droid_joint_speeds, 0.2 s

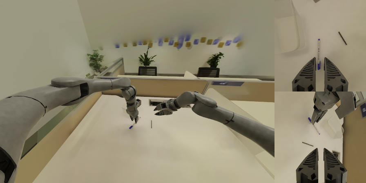R joints -31 -62 -31 -129 -15 -31 58, 534 -133 142, 45 38 -81, 83 15 53, 24. L joints -31 27 98 -79 -122 66 37, 510 55 55, 8 -7 -99, -63 -77 0, 36. Base. Camera 48 26 672, 84 0 -54, 0 -100 -1

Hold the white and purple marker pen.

[0.00, 0.00, 0.00, 0.00, -0.01, 0.01, 0.00, 0.80, 0.00, 0.00, 0.00, 0.01, 0.04, 0.00, -0.02, 0.71, 0.000, 0.000, 0.00]
